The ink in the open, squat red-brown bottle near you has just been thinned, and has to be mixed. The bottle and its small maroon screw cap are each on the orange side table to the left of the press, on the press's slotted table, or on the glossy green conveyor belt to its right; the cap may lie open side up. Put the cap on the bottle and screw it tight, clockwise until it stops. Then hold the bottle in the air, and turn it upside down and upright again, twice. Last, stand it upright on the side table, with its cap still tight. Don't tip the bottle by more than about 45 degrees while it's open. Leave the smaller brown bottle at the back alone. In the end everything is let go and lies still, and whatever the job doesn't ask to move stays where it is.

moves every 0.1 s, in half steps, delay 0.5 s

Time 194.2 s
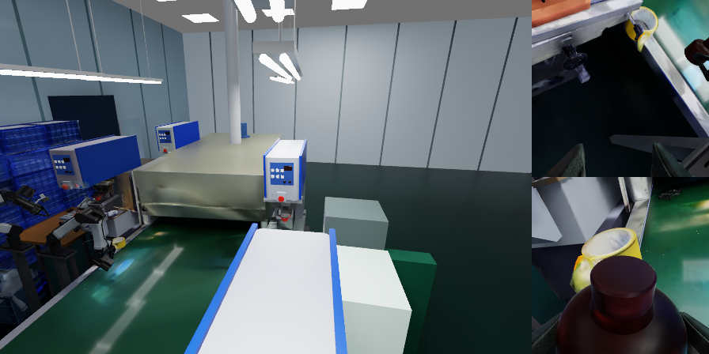C518 R230753646484522596596526510070 L133698655559573534572472436042

R442422532494466473490
R437428529494466473490
R435430528495466472490
R430434525495466472490
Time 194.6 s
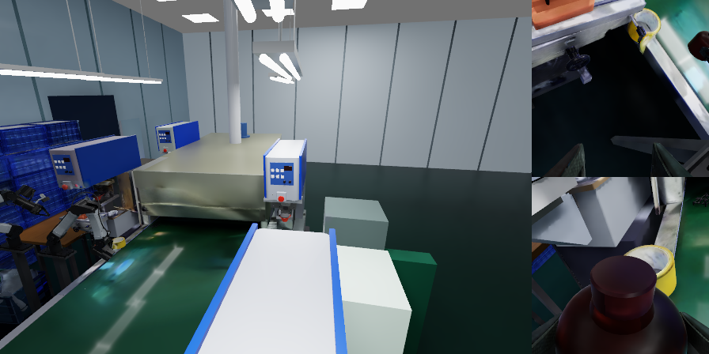C518 R222742651470526592594527523070 L133698655559573535572473436042

R430438525495468472490
R427442521495468472490
R427446520496470474490
R424450516496470474490
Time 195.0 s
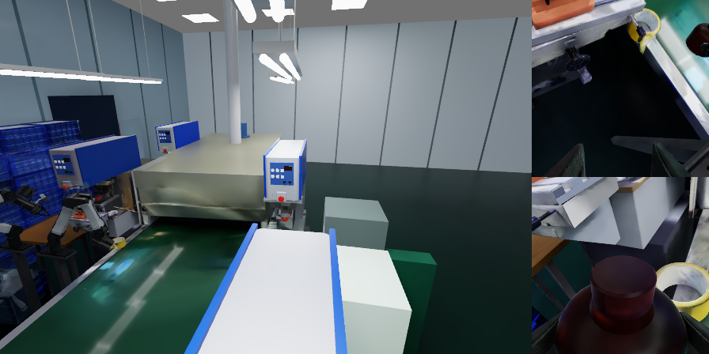C518 R212733655458531585590522537070 L133698655559573535572473436042

R423454514498470474490
R420456511500472473490
R422458510502474473490
R422460508504476472490
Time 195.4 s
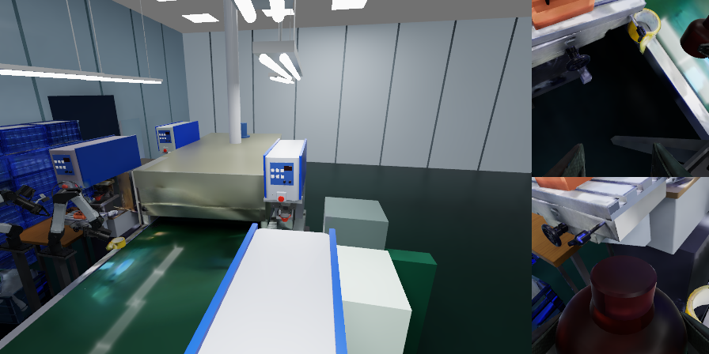C518 R200726657447537576585518550070 L133698655559573535572473436042

R424462508508476473490
R426462507510478475490
R426464509514480474490
R429466511519482475490
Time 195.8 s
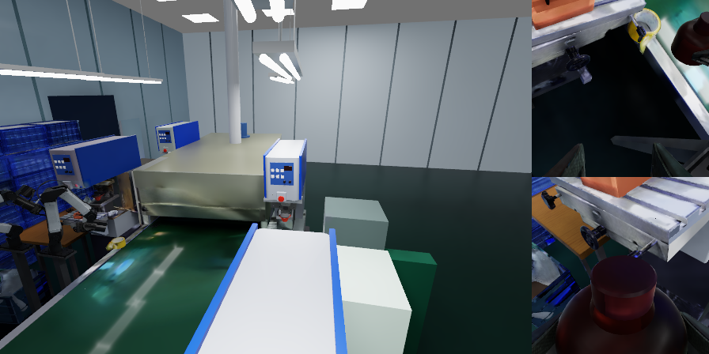C518 R186720658438544565577515562070 L133698655559573535572473436042

R429466513523482476490
R432470516526484479490
R430472519529484483490
R459472526529492485490
